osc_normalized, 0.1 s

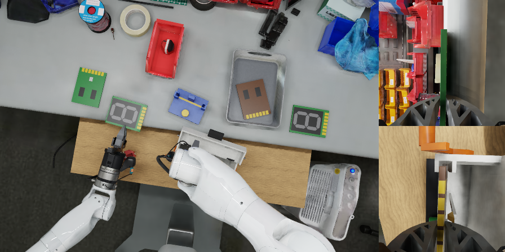R 355 14 9, 0 0 -100, 98 -18 0, 4. L 442 267 4, 99 -12 0, 0 0 -100, 4. Camera 419 25 1004, 6 1 -100, 15 -99 0

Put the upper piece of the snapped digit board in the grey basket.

[0.005, 0.003, 0.027, 0.000, 0.000, 0.000, 1.00, 0.000, 0.000, 0.000, 0.000, 0.000, 0.000, 1.00]
